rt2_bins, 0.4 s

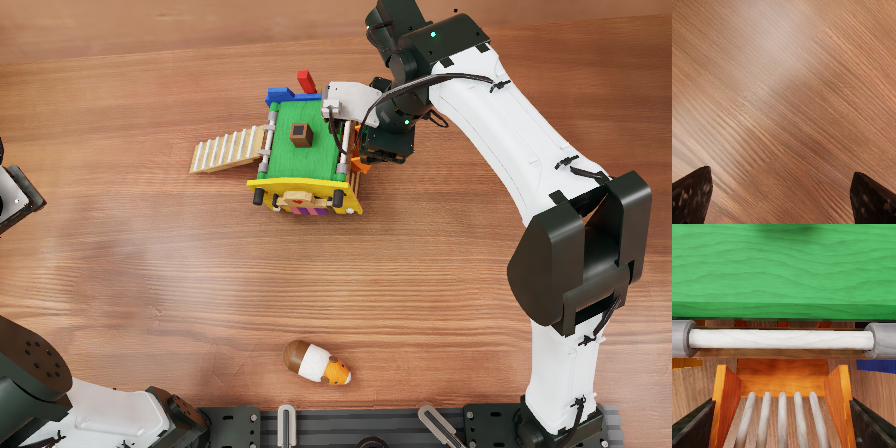R 406 -20 133, 7 33 -94, 99 -13 3, 57. L 293 485 152, 20 16 -97, 64 -77 0, 72. Camera 50 10 786, 33 3 -94, -1 -100 -4

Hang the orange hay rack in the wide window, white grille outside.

0 126 125 133 132 126 128 210 128 128 128 128 128 128 54
